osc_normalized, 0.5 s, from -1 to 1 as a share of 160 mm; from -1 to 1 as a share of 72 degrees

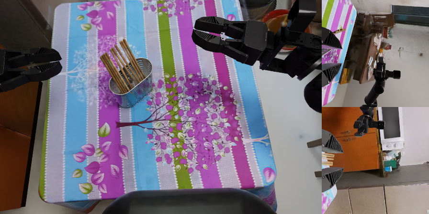R 462 -104 336, 35 94 2, 93 -34 -11, 25. L 433 229 301, 15 -98 -9, -97 -16 17, 25. Camera 151 10 769, 30 -3 -95, -9 -100 0

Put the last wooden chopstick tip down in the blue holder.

done
